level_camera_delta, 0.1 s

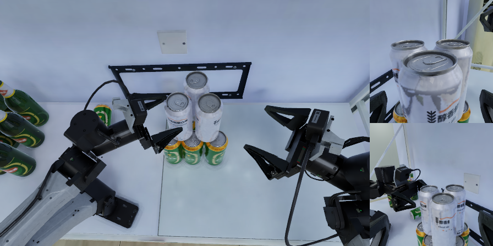R 133 422 205, -85 -9 52, 52 2 85, 98. L -62 493 287, 91 -1 42, 42 2 -91, 98. Camera 787, -4 88 47, 100 5 0

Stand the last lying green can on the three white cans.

R500500500500500500501 L470471496490496504501
